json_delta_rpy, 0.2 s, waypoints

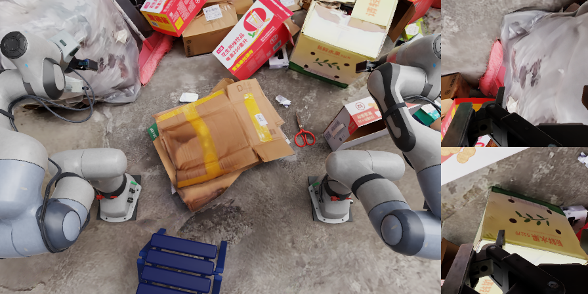R 349 -530 405, 48 1 -88, 2 100 3, 88. L 352 530 407, 49 0 -87, 1 100 1, 87. Camera -302 19 1228, 38 0 -92, 1 -100 0

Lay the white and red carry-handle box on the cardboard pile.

{"right": {"position": {"x": -7.8, "y": -9.1, "z": -3.5}, "rotation": {"roll": 2.2, "pitch": -0.9, "yaw": -0.8}, "grip": 0.57}, "left": {"grip": 1.00}}
